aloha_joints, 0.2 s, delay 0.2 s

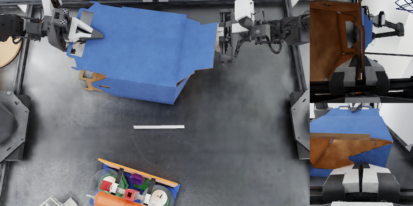R joints -54 18 49 -58 -58 21, 229 -104 89, 7 95 -30, 100 -8 -2, 0. L joints 68 13 52 -103 75 66, 220 158 133, -7 -99 -14, -1 -14 99, 2. Camera -173 -7 781, 30 2 -95, 0 -100 -2
[1.182, 0.228, 0.906, -1.796, 1.302, 1.143, 0.03, -0.949, 0.310, 0.856, -1.017, -1.013, 0.370, 0.00]

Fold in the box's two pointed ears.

[1.182, 0.228, 0.906, -1.796, 1.302, 1.143, 0.00, -1.077, 0.260, 0.962, -1.126, -1.093, 0.330, 0.00]
